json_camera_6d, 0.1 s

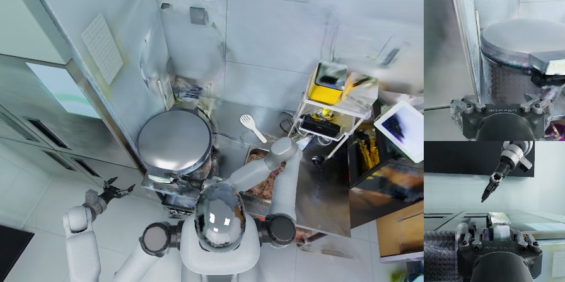R -221 175 1141, -97 -25 1, 11 -49 -87, 52. L -428 198 1165, 32 -38 87, 93 31 -21, 102. Camera 1374, -2 -52 -85
{"right": {"position": [-0.221, 0.175, 1.141], "rotation": [-0.219, 0.837, -0.501, 0.114, -0.488, -0.865], "gripper": 0.052}, "left": {"position": [-0.428, 0.198, 1.165], "rotation": [0.189, -0.871, -0.454, 0.928, 0.310, -0.207], "gripper": 0.102}}

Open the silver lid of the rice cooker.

{"right": {"position": [-0.221, 0.174, 1.141], "rotation": [-0.221, 0.837, -0.501, 0.114, -0.488, -0.865], "gripper": 0.039}, "left": {"position": [-0.428, 0.198, 1.165], "rotation": [0.189, -0.871, -0.454, 0.928, 0.310, -0.207], "gripper": 0.102}}
